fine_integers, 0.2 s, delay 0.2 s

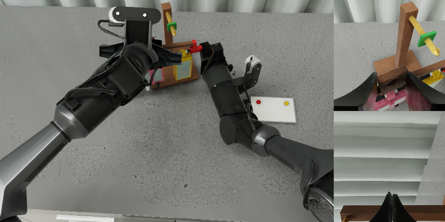R 469 -43 134, 95 32 -2, -2 -1 -100, 0. L 413 83 208, 78 -5 -63, -7 -100 -2, 29. Camera -1 -5 715, 46 7 -88, 6 -100 -4
46912,-4348,13351,-13700,9745,-9623,0,41284,8280,20772,28182,-1131,13477,2922

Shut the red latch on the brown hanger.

44859,-5916,13991,-13629,9527,-9523,0,41256,7944,20655,27939,-1240,13514,0
